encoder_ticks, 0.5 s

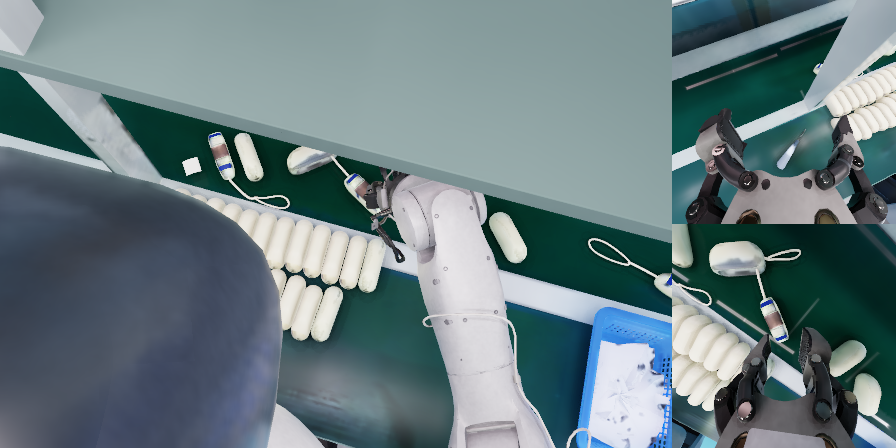R joints -57 -72 58 -89 -61 -7 71, 493 -87 87, 39 33 -86, 62 -79 -1, 39. L joints 101 -68 -136 -112 33 -48 -65, 362 448 232, 77 -31 -57, -37 -93 1, 121. Camera 149 -101 961, 28 8 -96, 27 -96 0
1402,1230,2710,1036,1349,1970,2854,39,3195,1273,505,771,2422,1506,1304,121

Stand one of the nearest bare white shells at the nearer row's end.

1346,1413,2838,1018,1476,1814,2830,39,3195,1273,505,771,2422,1506,1304,121
